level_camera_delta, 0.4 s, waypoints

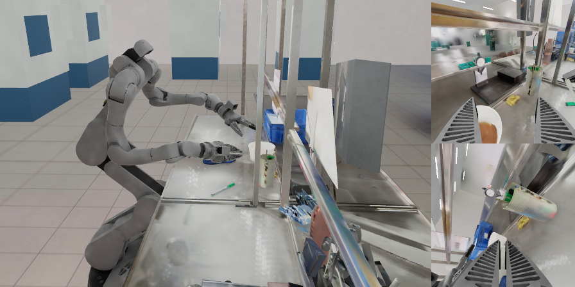R 115 683 1726, 76 30 58, -3 90 -43, 10. L 187 656 1987, 63 34 -70, -74 0 -67, 119. Camera 837, 0 34 94, 100 0 0

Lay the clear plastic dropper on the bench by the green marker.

R508549510504500523496 L499492523500499501501
